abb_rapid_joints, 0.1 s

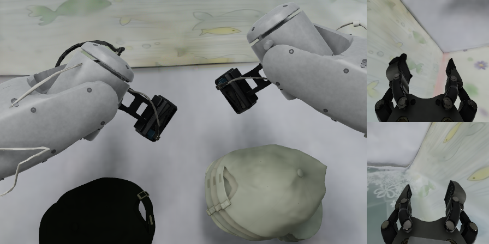R joints 26 -61 -17 -86 -42 -57 64, 574 -170 337, 51 -18 -84, 76 56 34, 79. L joints -21 -57 12 -96 39 -57 -62, 515 146 311, 43 9 -90, -75 59 -29, 79. Camera 180 21 1023, 35 -2 -94, -5 -100 0
T_ROB_R: MoveAbsJ [25.9,-61.1,-17.1,-86.0,-41.6,-57.2,63.5], vmax, fine, tool0;
T_ROB_R: g_MoveTo 79.3;
T_ROB_L: MoveAbsJ [-21.2,-56.6,12.5,-96.0,39.5,-56.8,-62.0], vmax, fine, tool0;
T_ROB_L: g_MoveTo 79.5;

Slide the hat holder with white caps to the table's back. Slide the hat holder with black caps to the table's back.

T_ROB_R: MoveAbsJ [39.8,-64.8,-33.9,-88.4,-38.4,-57.2,49.7], vmax, fine, tool0;
T_ROB_R: g_MoveTo 71.3;
T_ROB_L: MoveAbsJ [-38.9,-61.9,31.7,-96.8,34.0,-57.3,-48.7], vmax, fine, tool0;
T_ROB_L: g_MoveTo 71.6;
